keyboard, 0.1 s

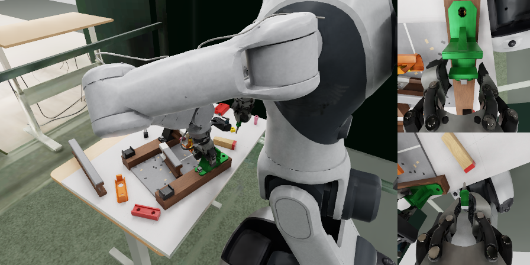R 162 551 820, -12 99 -7, 87 13 47, 13. L 35 619 668, 19 97 16, 65 0 -76, 47. Camera 698, 0 60 80, 100 0 0

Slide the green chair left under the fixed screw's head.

R> x13 L> z14
